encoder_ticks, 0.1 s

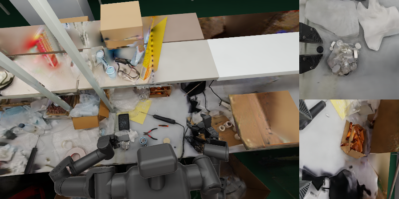R joints 26 -11 -31 -156 -3 71 42, 373 -319 226, 79 24 -57, 29 -96 -1, 108. L joints -14 67 -55 -135 -20 65 -59, 258 272 24, 1 -5 -100, -100 -9 0, 24. Camera 51 12 1289, 42 -2 -91, -9 -100 -2
2340,1921,1700,273,2017,2853,2531,108,1888,2813,1420,509,1820,2784,1372,24

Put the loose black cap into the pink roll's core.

2340,1921,1700,273,2017,2853,2531,108,1890,2811,1418,513,1819,2781,1374,23
